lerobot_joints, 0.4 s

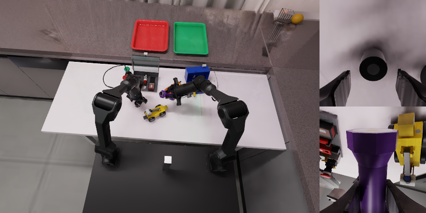R joints 20 110 -71 60 52 59, 339 0 137, 4 75 -66, -96 -16 -23, 30. L joints -18 110 -69 -2 53 12, 327 189 54, -1 1 -100, -47 -88 0, 55. Camera -179 37 995, 46 0 -89, 5 -100 2
{"right_j1.pos": 20.3, "right_j2.pos": 110.2, "right_j3.pos": -71.1, "right_j4.pos": 59.6, "right_j5.pos": 51.7, "right_j6.pos": 59.1, "right_grip.pos": 30, "left_j1.pos": -17.6, "left_j2.pos": 109.5, "left_j3.pos": -68.6, "left_j4.pos": -2.4, "left_j5.pos": 53.2, "left_j6.pos": 12.2, "left_grip.pos": 55}

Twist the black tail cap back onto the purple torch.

{"right_j1.pos": 20.3, "right_j2.pos": 110.2, "right_j3.pos": -71.1, "right_j4.pos": 59.6, "right_j5.pos": 51.7, "right_j6.pos": 59.1, "right_grip.pos": 0, "left_j1.pos": -18.0, "left_j2.pos": 111.2, "left_j3.pos": -66.3, "left_j4.pos": -2.7, "left_j5.pos": 47.7, "left_j6.pos": 12.2, "left_grip.pos": 56}
